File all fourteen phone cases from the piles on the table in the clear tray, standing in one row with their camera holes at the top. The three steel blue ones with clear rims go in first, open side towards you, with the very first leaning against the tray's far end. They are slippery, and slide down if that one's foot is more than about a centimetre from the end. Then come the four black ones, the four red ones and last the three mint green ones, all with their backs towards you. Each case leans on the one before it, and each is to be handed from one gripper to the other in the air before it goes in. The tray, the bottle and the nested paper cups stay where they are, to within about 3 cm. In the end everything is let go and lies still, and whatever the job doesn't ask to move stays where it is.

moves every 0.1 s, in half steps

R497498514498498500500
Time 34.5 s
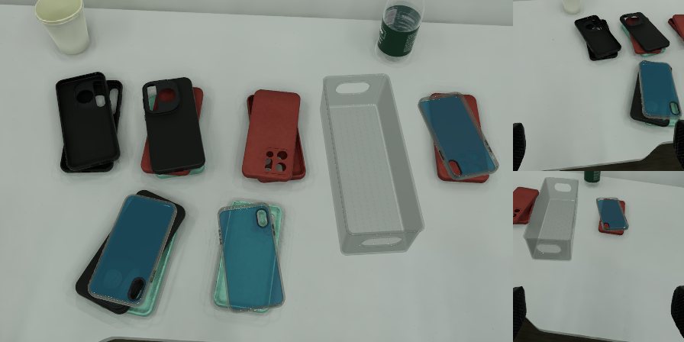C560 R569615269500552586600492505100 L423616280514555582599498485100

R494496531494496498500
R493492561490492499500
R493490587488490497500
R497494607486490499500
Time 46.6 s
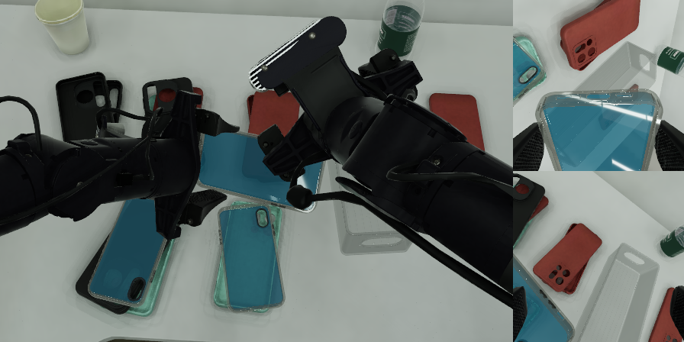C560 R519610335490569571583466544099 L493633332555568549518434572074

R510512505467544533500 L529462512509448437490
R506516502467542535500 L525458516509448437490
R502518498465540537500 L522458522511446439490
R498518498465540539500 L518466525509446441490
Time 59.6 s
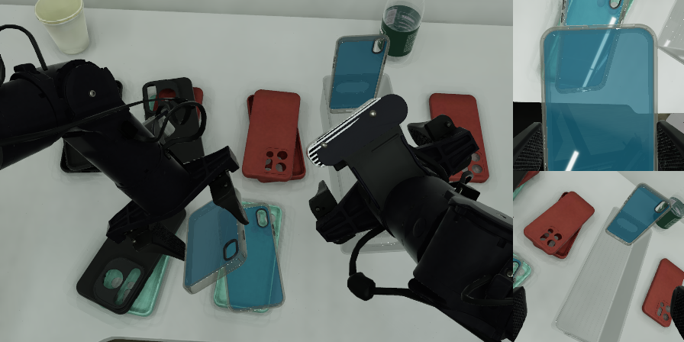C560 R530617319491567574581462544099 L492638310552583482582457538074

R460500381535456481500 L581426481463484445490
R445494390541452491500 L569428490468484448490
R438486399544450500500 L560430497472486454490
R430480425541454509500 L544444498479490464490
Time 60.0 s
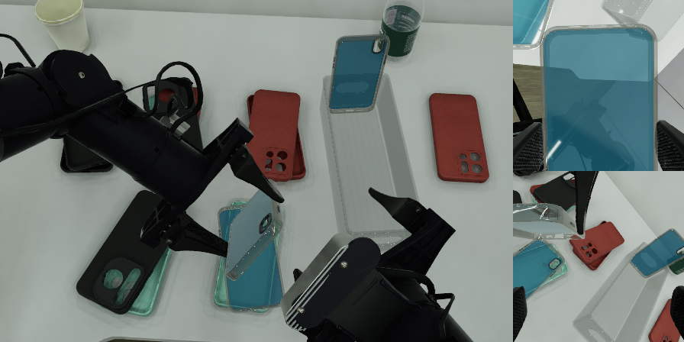C560 R520617300470551581563447557099 L503629310573564477564446555074

R426478450535460513500 L532454497486494471490
R435482491523476510500 L520468496492498481490
R442488521512488505500 L511480493495502488490
R452498532504494502500 L505488492497504492490
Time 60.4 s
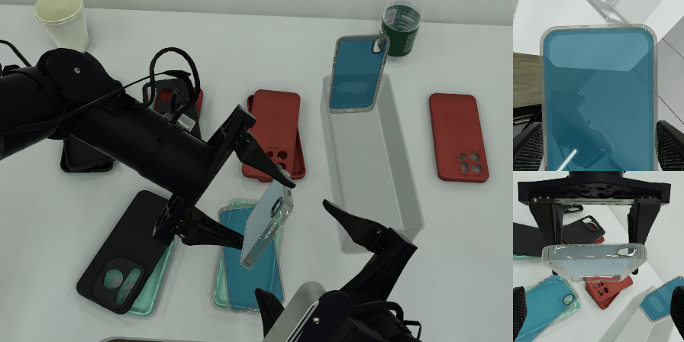C560 R510615298457540581557443559099 L505625311579557478557444560074

R461498533 L503490490498504494490
R476496522 L503490490498504494490
R485494513 L503488490498504494490
R493494509 L503490492
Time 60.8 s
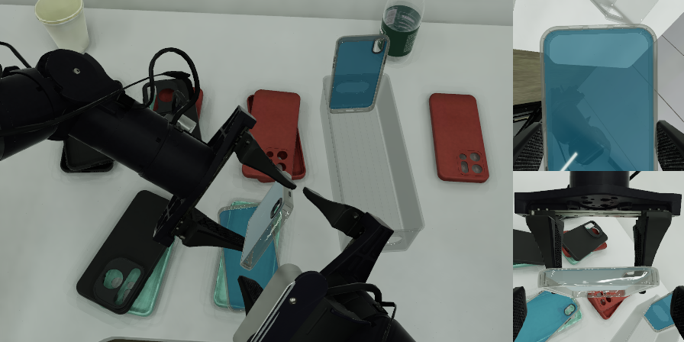C560 R507616301456540580557443559099 L506625310580556477557443560074

R493494507 L502492496
R495494506 L502496498
R495494506
R496496504
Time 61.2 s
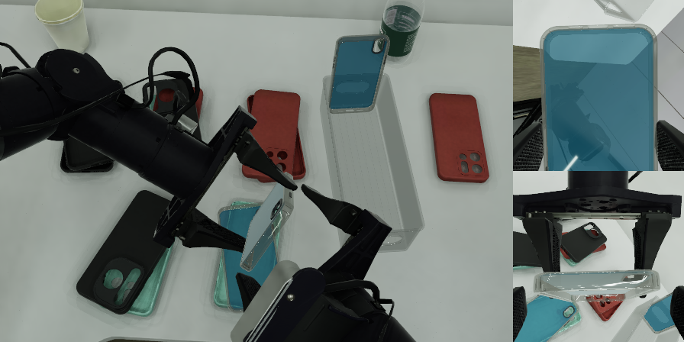C560 R507615301456539581557443559099 L506624310580555476557443559074

R496498502
hold
hold
hold
hold
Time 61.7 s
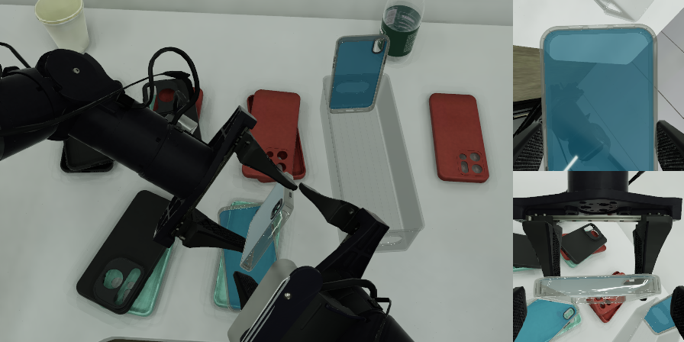C560 R506615301455539581557443559099 L506624310580555476557443559074

R502500500500500498465
R502500500500500498465
R500500500500500498479
R502500500500502500490
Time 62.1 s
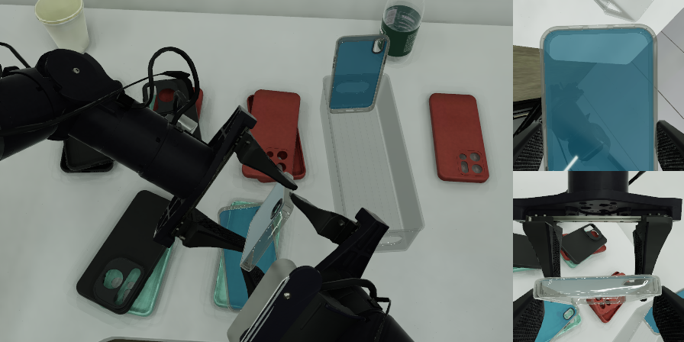C560 R506615301455539581557443559075 L506624310580555476557443559074

R502500500500502500490
R502500500500500500490
L500500500500500500526
L498500502500500500526
